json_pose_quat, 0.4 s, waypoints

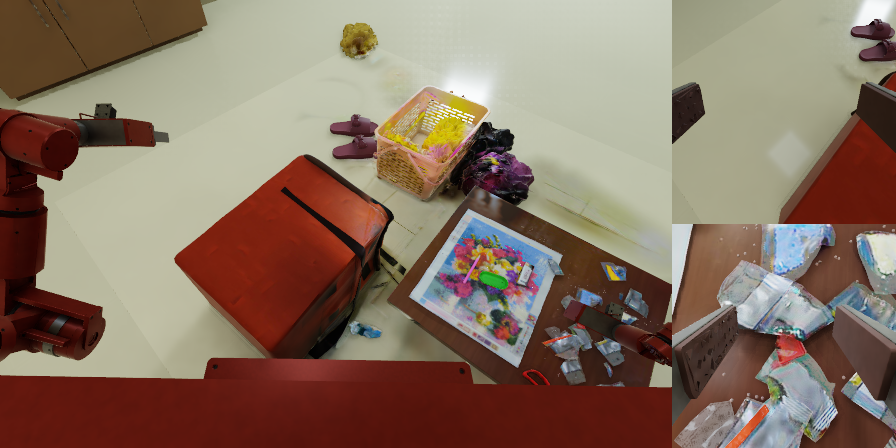R 408 -633 39, 49 -31 -82, -53 -85 0, 58. L 646 419 407, 75 2 -66, 3 -100 0, 94. Base. Camera 113 -5 841, 59 2 -81, 2 -100 -1
{"right": {"position": [0.408, -0.633, 0.039], "rotation": [0.086, 0.916, -0.263, 0.290], "gripper": 0.058}, "left": {"position": [0.646, 0.419, 0.407], "rotation": [0.005, -0.911, -0.013, -0.411], "gripper": 0.094}, "base": [0.000, 0.000, 0.000]}

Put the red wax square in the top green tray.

{"right": {"position": [0.397, -0.630, 0.037], "rotation": [0.082, 0.919, -0.257, 0.287]}}
